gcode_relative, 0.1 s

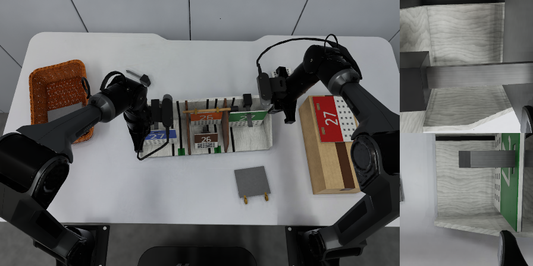R 364 -206 157, 1 25 -97, 100 6 3, 24. L 295 157 123, 1 2 -100, -100 -8 -1, 5. Camera -5 3 877, 37 -1 -93, 0 -100 1

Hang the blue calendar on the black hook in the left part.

T1 G91 G1 X0.0 Y0.0 Z0.0 A0.0 B0.0 C0.0 S24.0
T2 G91 G1 X2.3 Y0.0 Z-0.5 A0.0 B0.0 C0.0 S0.0
